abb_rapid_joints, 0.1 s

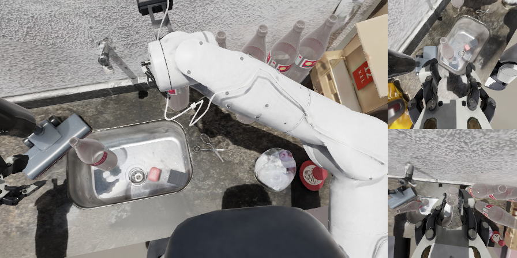R joints 29 -87 4 -66 -3 53 72, 571 50 508, 66 12 -74, 18 -98 0, 26. L joints 120 -30 -151 -108 -20 -54 -83, 323 417 392, 47 -60 -64, -79 -62 0, 62. Camera 190 30 1053, 30 -3 -95, -10 -99 0
T_ROB_R: MoveAbsJ [29.4,-86.6,4.1,-65.9,-2.6,53.0,72.4], vmax, fine, tool0;
T_ROB_R: g_MoveTo 26.1;
T_ROB_L: MoveAbsJ [119.7,-30.1,-151.3,-108.0,-20.1,-53.7,-82.8], vmax, fine, tool0;
T_ROB_L: g_MoveTo 62.5;

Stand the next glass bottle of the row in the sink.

T_ROB_R: MoveAbsJ [29.7,-86.4,4.2,-65.9,-3.2,53.1,72.0], vmax, fine, tool0;
T_ROB_R: g_MoveTo 0.0;
T_ROB_L: g_MoveTo 64.0;
